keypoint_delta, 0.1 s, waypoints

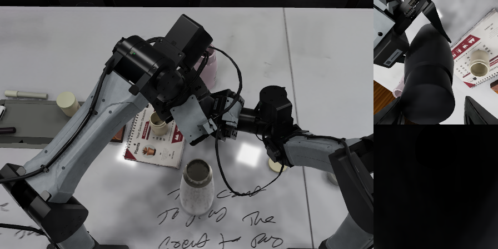R 31 764 387, -92 23 33, 24 -35 91, 74. L -8 625 341, 23 93 28, -83 34 -44, 55. Camera 900, -1 91 42, 100 1 0

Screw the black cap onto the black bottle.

R502505499511489536491519464 L497494499501502498505497505
